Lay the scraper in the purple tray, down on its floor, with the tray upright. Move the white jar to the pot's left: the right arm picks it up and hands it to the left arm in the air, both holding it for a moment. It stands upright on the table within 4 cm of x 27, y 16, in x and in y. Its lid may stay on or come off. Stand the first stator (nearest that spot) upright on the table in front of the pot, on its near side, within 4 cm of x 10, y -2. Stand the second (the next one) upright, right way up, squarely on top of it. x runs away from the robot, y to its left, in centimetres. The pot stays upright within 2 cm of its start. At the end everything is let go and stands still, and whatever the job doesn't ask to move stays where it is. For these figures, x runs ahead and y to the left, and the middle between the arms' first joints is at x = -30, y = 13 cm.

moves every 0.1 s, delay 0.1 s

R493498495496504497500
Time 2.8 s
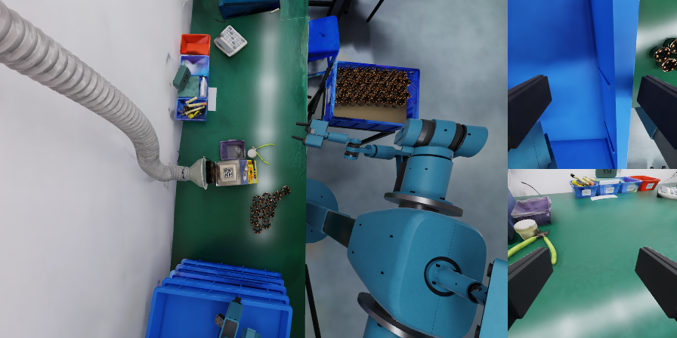C585 R555739323413539530533501595072e691718279 L481681125507600495528503596072e489662085

R487496487491507494500
R475490479485511492491e442526498
R468488475481515490491e414530495
R463484472481516490489
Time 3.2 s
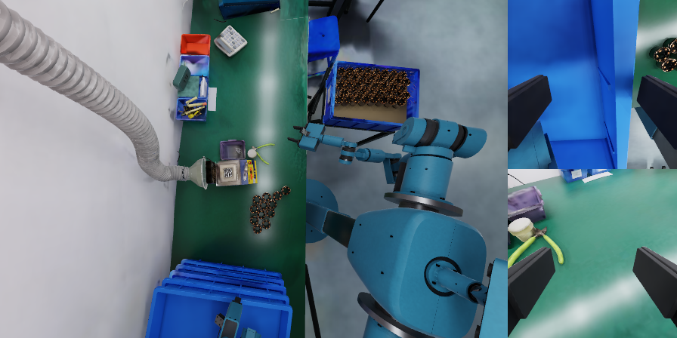C585 R549739318424556534548511587067e673724276 L481681125507600495528503596072e489662085

R462484469480517489491
R461484469479517489489e382497487
R461485470479517489492e390484499
R461485474481517488489
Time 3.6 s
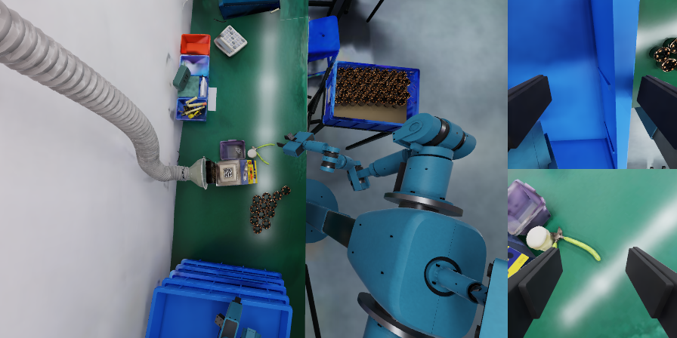C585 R534734306446579531572523565054e626727268 L481681125507600495528503596072e489662085

R461486472480517488491
R463487472479517488489e424464511
R465488474480517488492e435464523
R468490479481517487490
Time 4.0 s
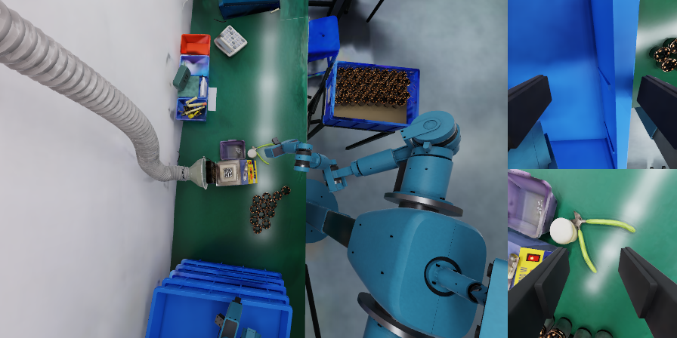C585 R519730293471594515591523535041e590713268 L481681125507600495528503596072e489662085

R470493479480517487492
R461497472483515489493
R453501466485513491495
R455507467487510492500
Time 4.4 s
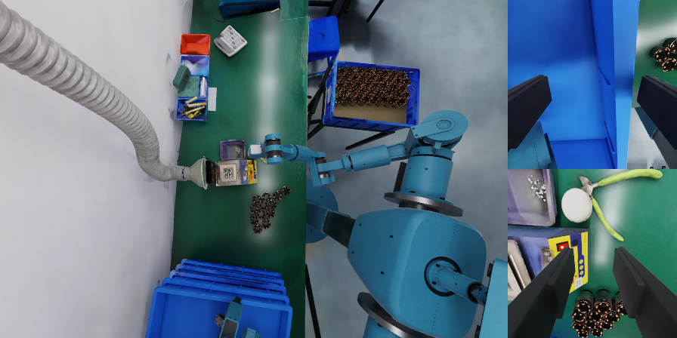C585 R504728282491599493599510506032e570698275 L481681125507600495528503596072e489662085

R459512470489509493500
R471511479492507495500
R481507487495505496500
R491505494498502498500e495491510
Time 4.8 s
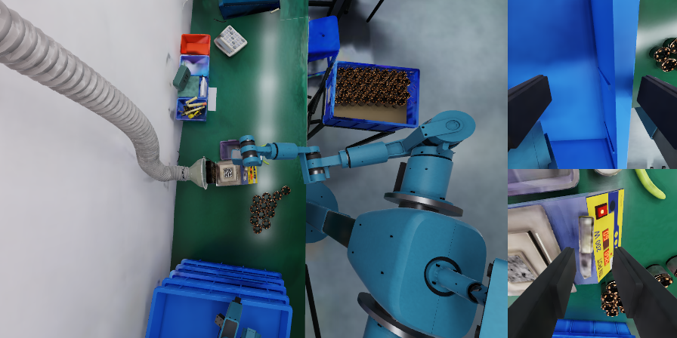C585 R489731270498598479600501494031e560685278 L481681125507600495528503596072e489662085

R498502500e500500508
R501503503
R501503500
R500503500
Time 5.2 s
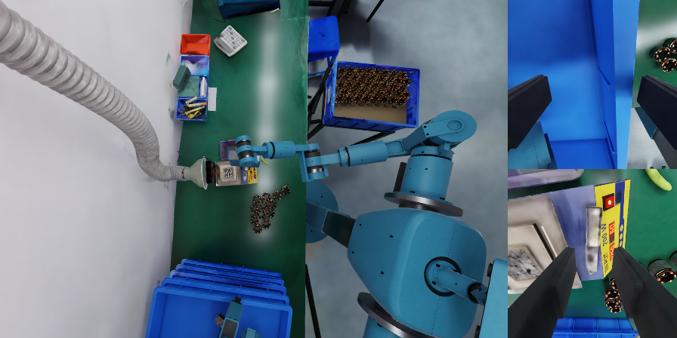C585 R487731269498598478600500493031e558682280 L481681125507600495528503596072e489662085

R500503500
hold
hold
hold
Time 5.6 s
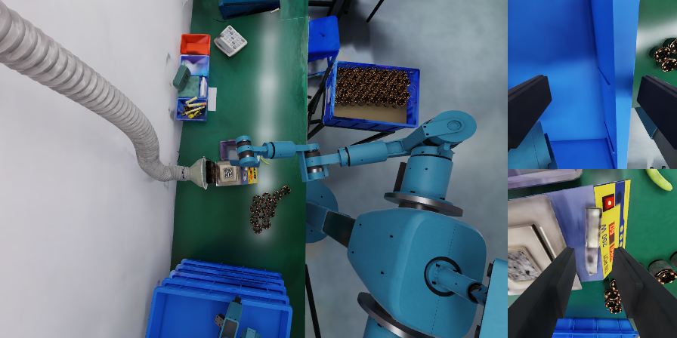C585 R487731269498598478600500493031e559682280 L481681125507600495528503596072e489662085

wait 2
R500508502500502500500
R501516504499504500500
R501518504499503500500
R501516502500502500500e506509512
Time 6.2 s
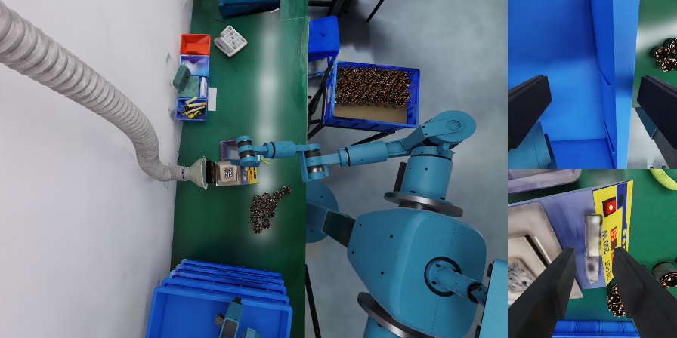C585 R487735270497597478599500490031e560684281 L481681125507600495528503596072e489662085

R501513501e505507514
R501513503
R500507501500500500469
R501503500500500500470
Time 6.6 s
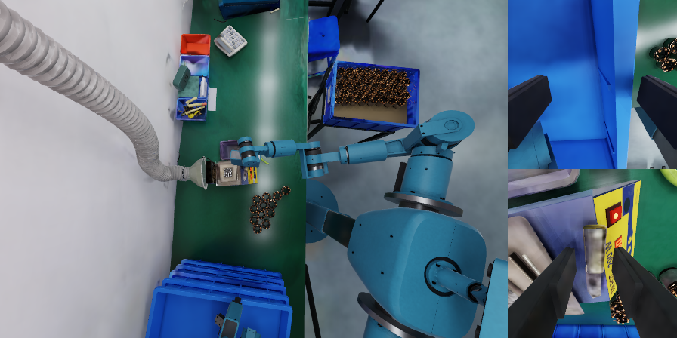C585 R487741271497597478599501488025e561687284 L481681125507600495528503596072e489662085

R500501500500500500482
R500500500500500500485e501500507
R500500500500500500485e501500507
R500501502501500500485
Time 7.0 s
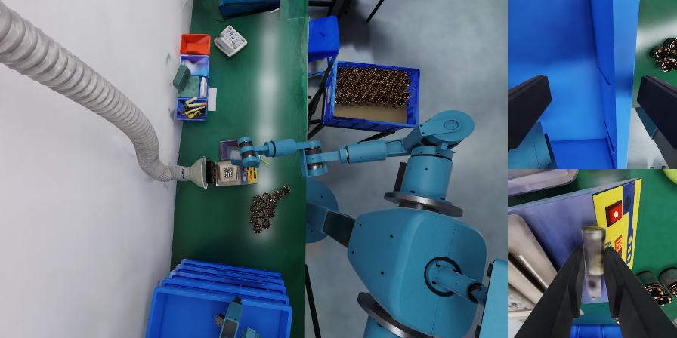C585 R487741271497597478599501488016e562687285 L481681125507600495528503596072e489662085

hold
R500489500500501500490
R500478500499503500490
R496479506499512500490
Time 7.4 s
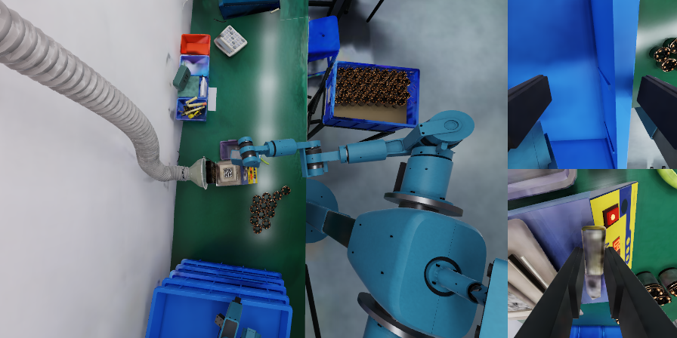C585 R488739271497598478599500486016e561687286 L481681125507600495528503596072e489662085

R492482512500520500490
R490490518500528500490e502502516
R488496521500534500490e505505518
R488500526501535500490
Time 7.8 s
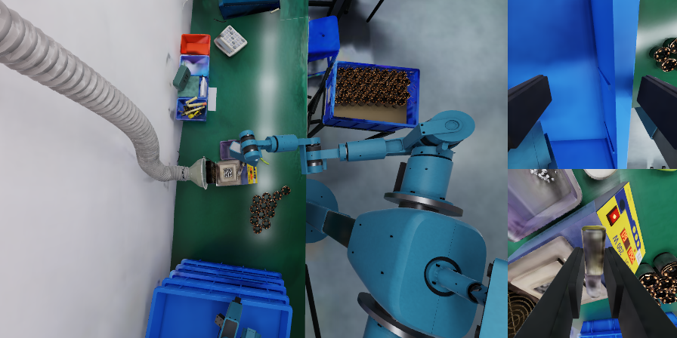C585 R484732277489597480588500452016e561686289 L481681125507600495528503596072e489662085

R487500524500536500490
R488501523500536500490
R488501523500535500490
R488504521500535500490e501499509
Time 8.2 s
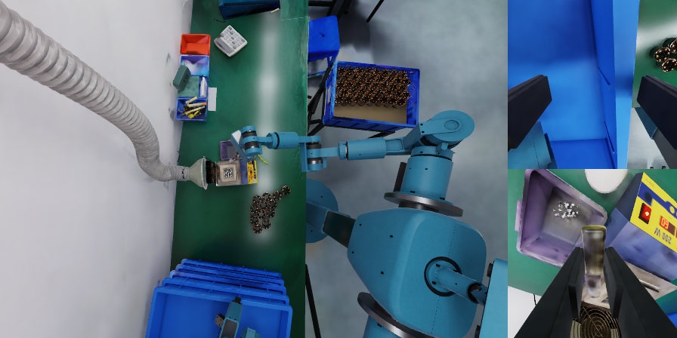C585 R478732289481598490549501413016e562687291 L481681125507600495528503596072e489662085

R489506520500535500490e500498509
R490519524500523500490
R488530522500512500490
R493527517500507500490
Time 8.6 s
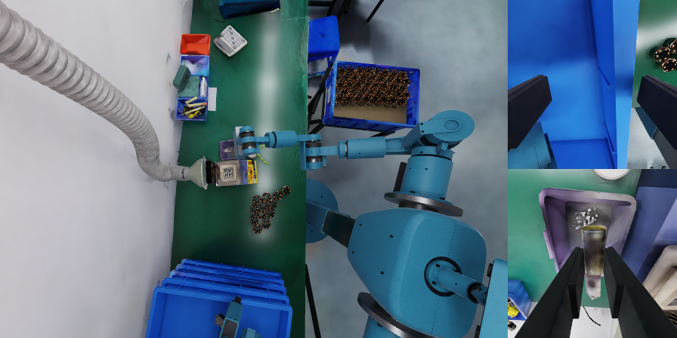C585 R474739297478598498510500400016e562687293 L481681125507600495528503596072e489662085

R496519510500505500490
R498510504
R499502500e500498506
Re500499506
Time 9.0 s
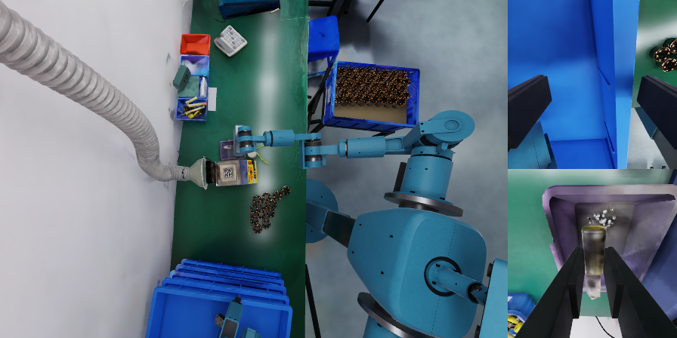C585 R472746301479598500504500400016e562686294 L481681125507600495528503596072e489662085

hold
hold
R499510498
R499520497
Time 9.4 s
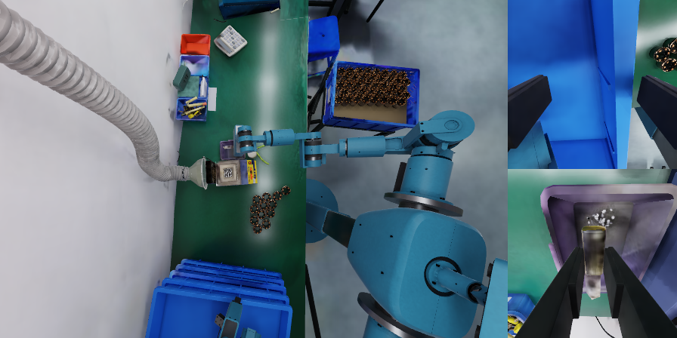C585 R472747301478598500503500400016e562686295 L481681125507600495528503596072e489662085

R500529495499499500490
R499535495
R500528497
R501519497
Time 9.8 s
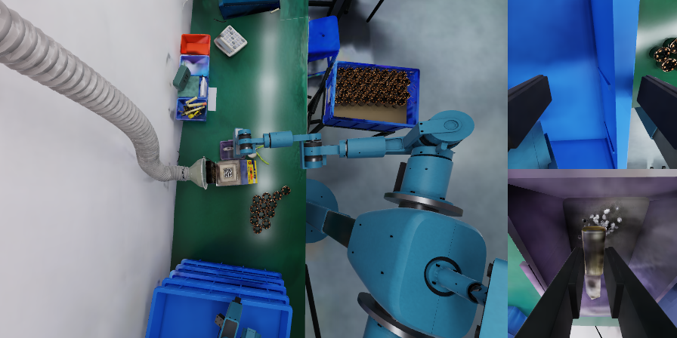C585 R470757300477597499503500400016e563687294 L481681125507600495528503596072e489662085

R500514498
R500512500
R500507500500499500514e500498506
R500502500500499500511e500498507
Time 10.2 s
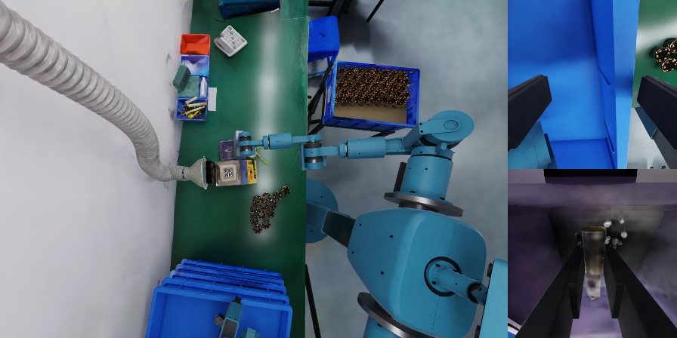C585 R470763299477597498504499400018e563688293 L481681125507600495528503596072e489662085

R501500503501500500506
hold
hold
hold
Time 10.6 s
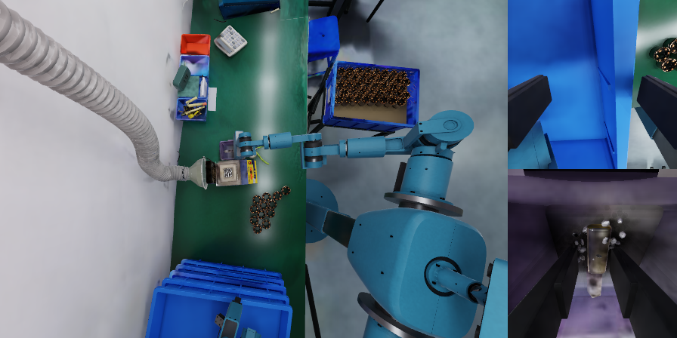C585 R470763299477597499505500400027e563687294 L481681125507600495528503596072e489662085

hold
hold
R501488500
R502476500
R506466500
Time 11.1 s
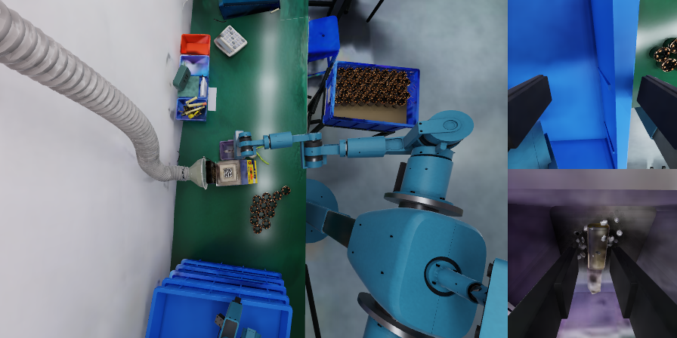C585 R471760299477597499505500400027e564688296 L481681125507600495528503596072e489662085

R510459501499499501500
R521474502496490510506
R530490503494482518506
R541503506493481519510e569557532
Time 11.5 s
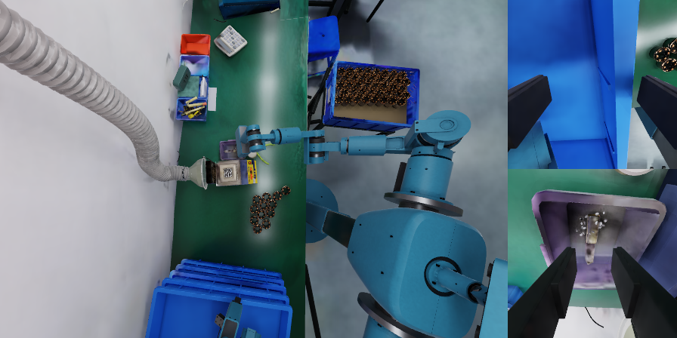C585 R476746299467594492516498401031e573697302 L481681125507600495528503596072e489662085

R542502505492482519507e569546529
R543504506493481518509
R540504505493481519506
R535507504493483517507
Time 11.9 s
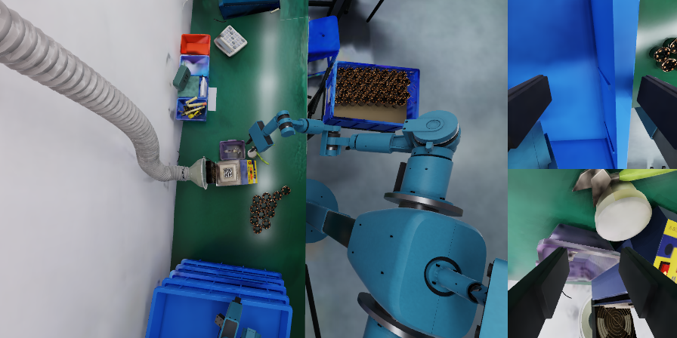C585 R493747300448580469546496411044e600716313 L481681125507600495528503596072e489662085

R532510503494485515505
R517515501496490510500
R504520499497495505500
R499511497499497502500
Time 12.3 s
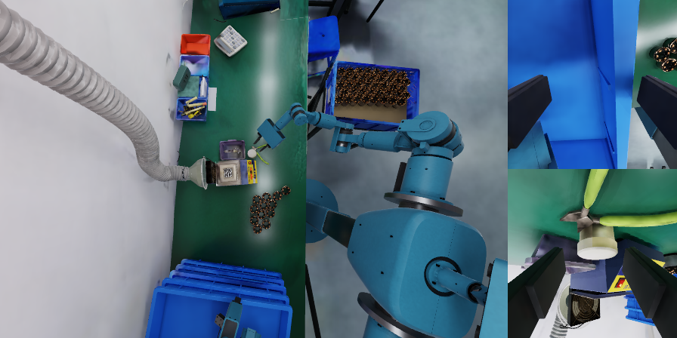C585 R503752301441566453563500422049e617722317 L481681125507600495528503596072e489662085

R500504499
hold
hold
R498507498500495500495
R495514496500490501494
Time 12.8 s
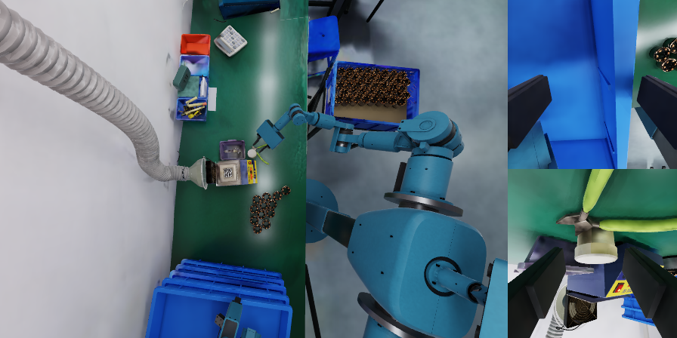C585 R503754300442565450565500424049e617722317 L481681125507600495528503596072e489662085

R493513497499491501493
R493511496499493500495
R493505495500496500500
R492500495
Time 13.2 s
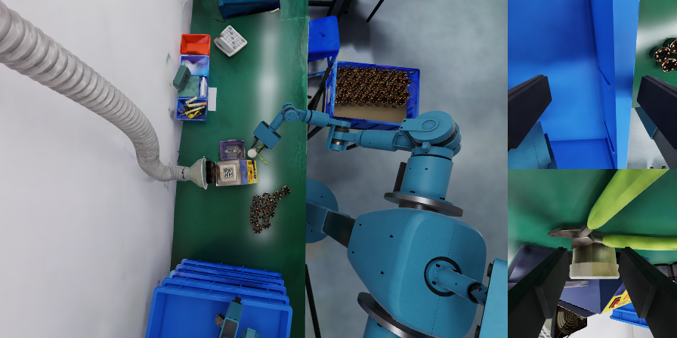C585 R500760299448564444573500432042e611719319 L481681125507600495528503596072e489662085

R492499495
R492500496
R495500497500500500518
R498500499500500500518
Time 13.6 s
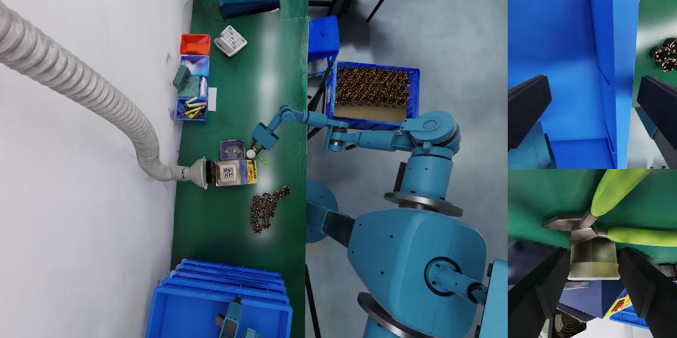C585 R497760297449564443574500433047e608718318 L481681125507600495528503596072e489662085

R500500500500500500509
hold
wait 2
R497502496
R494504492
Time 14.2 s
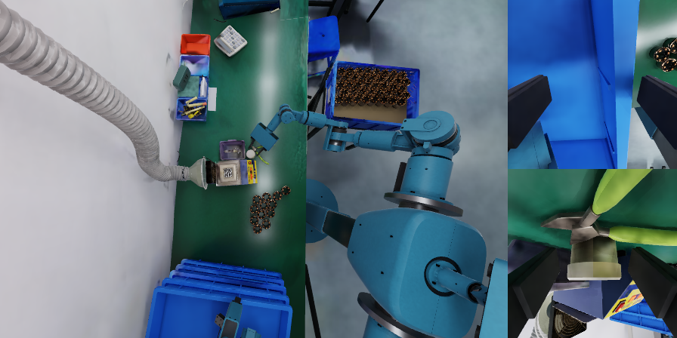C585 R497760296449564443574500433060e607718318 L481681125507600495528503596072e489662085

R495506493
R497507496
R498504498501500499460
R499501499501500499460
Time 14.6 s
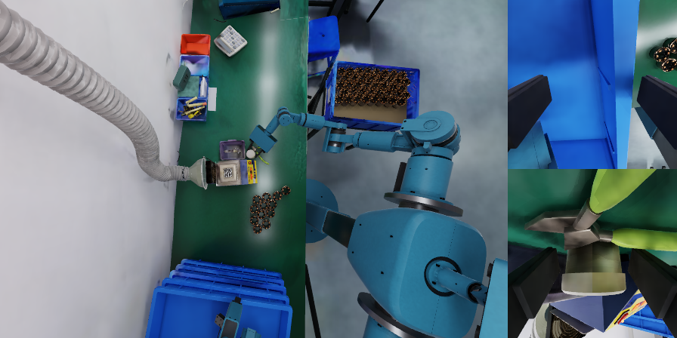C585 R495762294449564443574500433054e606718316 L481681125507600495528503596072e489662085

R500500500500500500460
R500500500500500500460
R500500500500500500460
hold
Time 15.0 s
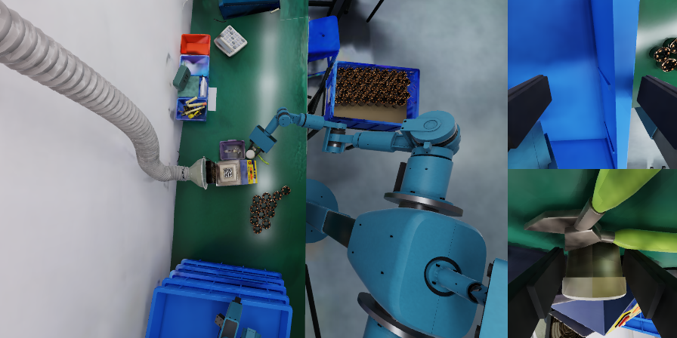C585 R495762294449565444574500433049e606718317 L481681125507600495528503596072e489661086

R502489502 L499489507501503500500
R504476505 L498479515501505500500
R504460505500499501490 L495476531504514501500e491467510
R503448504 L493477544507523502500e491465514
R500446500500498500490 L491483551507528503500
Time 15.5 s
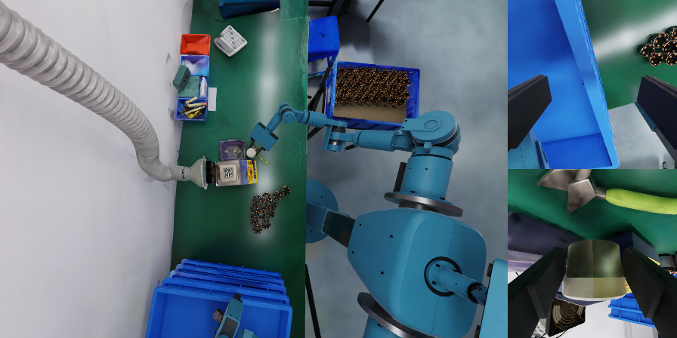C585 R496750295449565443575500433048e605717319 L479673135506600499543498590072e486654091

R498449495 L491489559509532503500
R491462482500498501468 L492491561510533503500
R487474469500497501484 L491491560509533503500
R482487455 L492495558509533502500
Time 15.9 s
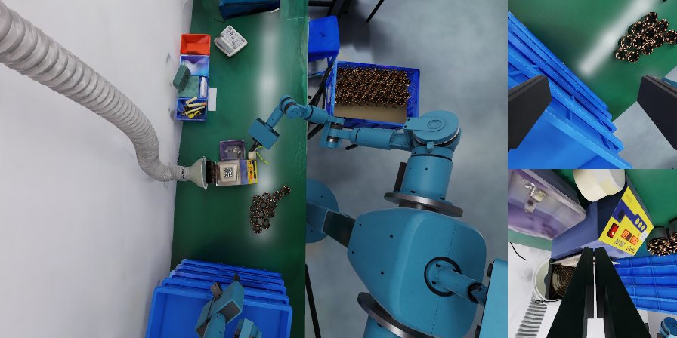C585 R494731290450564442576500435001e600713321 L475668159503599511581491558072e485648103

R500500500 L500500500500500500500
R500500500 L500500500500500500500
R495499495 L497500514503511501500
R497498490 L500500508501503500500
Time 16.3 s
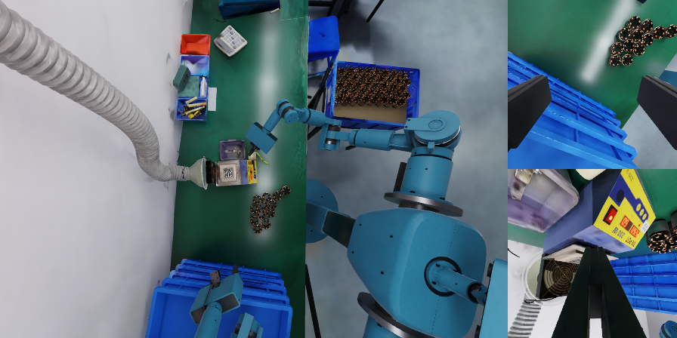C585 R492730285452565441577500436000e596712319 L473667168505599515590490542072e485647109

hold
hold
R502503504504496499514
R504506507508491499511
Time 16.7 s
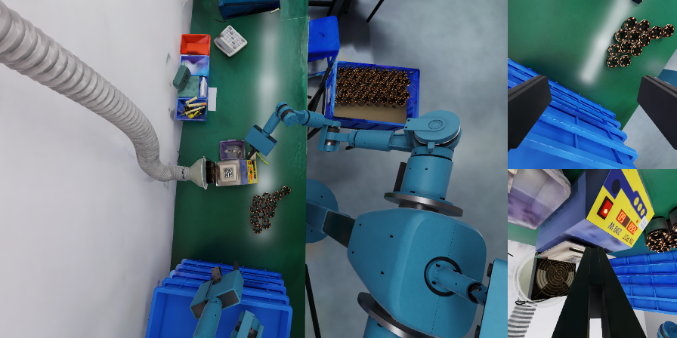C585 R492730283452565441578500437003e595711318 L474668170505599515591489541072e485647110

R506509512514485498525
R508512516518481497519
R507516517519479498524
R507520515519478498515
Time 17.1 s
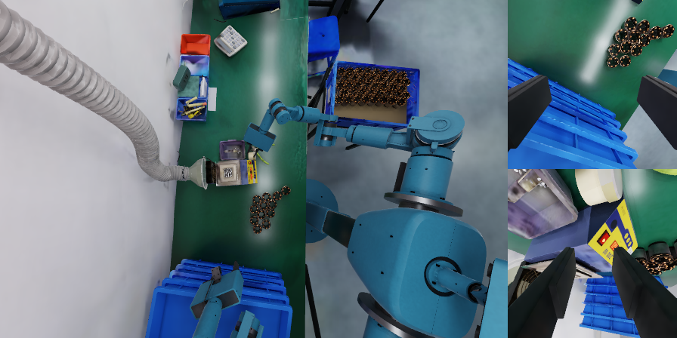C585 R495735289468578447591509459035e588704323 L474668170505599515591489541072e485647110

R505522512518479497510
R504524510517481497505
R503519506513486498500
R502513504508491499500
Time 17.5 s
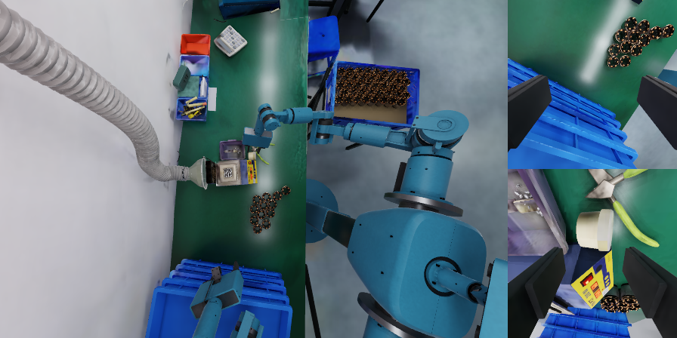C585 R497744294485591462599513490050e581696323 L474668170505599515591489541072e485647110

R501506502504495500500
hold
hold
hold
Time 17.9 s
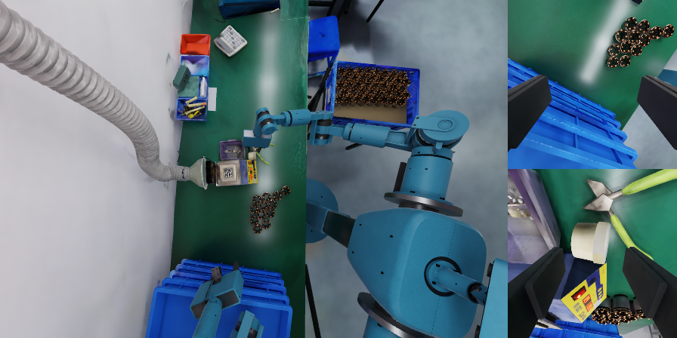C585 R498747295487593466599512497050e578695322 L474668170505599515591489541072e485647110

R498503499500500495500
R496507497500499490500
R493507495499499489500
R494507495499499488500
R496509495500499492500
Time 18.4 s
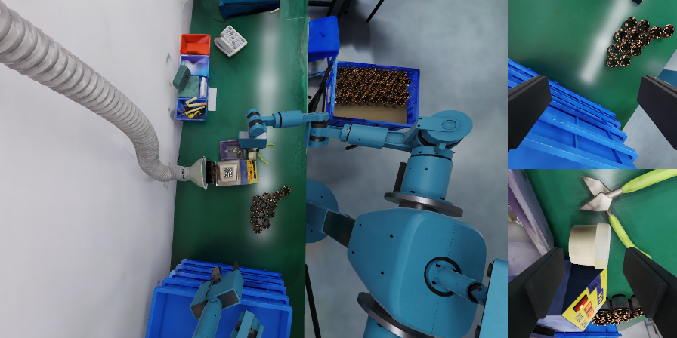C585 R496750294501594466600498498050e570688317 L474668170505599515591489541072e485647110

R496511494500500496500
R499515494
R501516493
R502516494
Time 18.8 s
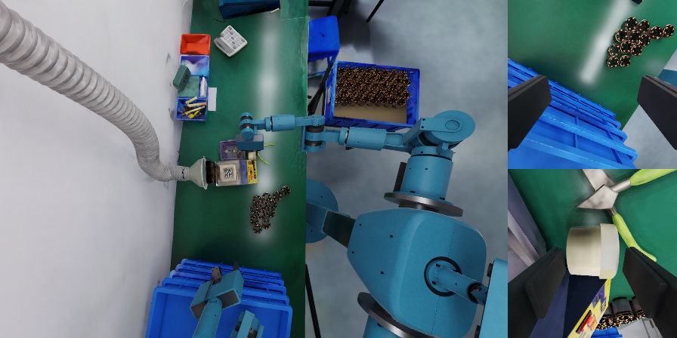C585 R495755291507594466600492498050e564683311 L474668170505599515591489541072e485647110

R502515494
R501508496500500500460
R501503499500500500460
R500501500500500500460
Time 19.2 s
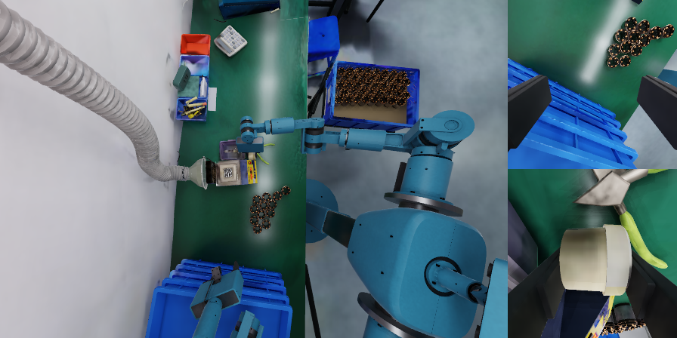C585 R495759290507594466600492499041e564684309 L474668170505599515591489541072e485647110

R500500500500500500460
R500500500500500500460
hold
R501490503
R502480507
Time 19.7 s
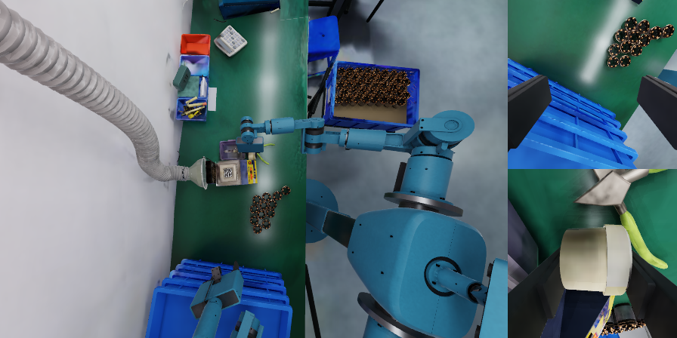C585 R495759290507594466600492499041e565684310 L474668170505599515591489541072e485647110

R505480513501507499490
R507484516502514498490
R512488524503525497490
R517492529504534495490
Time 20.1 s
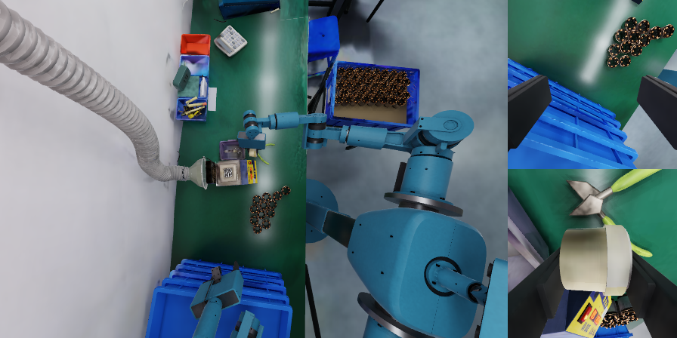C585 R498751295503594467598490482041e569687316 L474668170505599515591489541072e485647110

R516498530505536495490
R513500527505536495490
R511503523504536495490e518520499
R509504522504537495490e515518494
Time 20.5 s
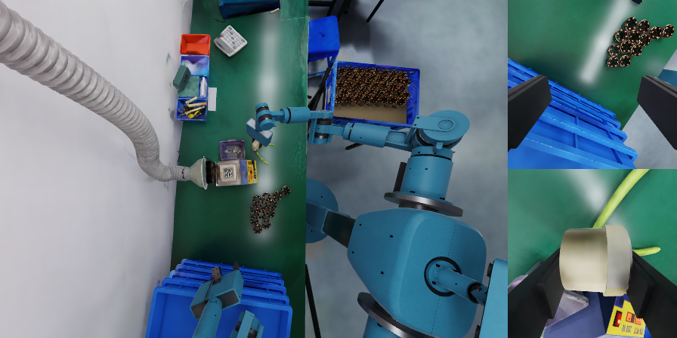C585 R504750307494597475572487432041e580696323 L474668170505599515591489541072e485647110

R509504519504537495490
R509505521505537495490
R508505521504536495490
R508505520504535495490
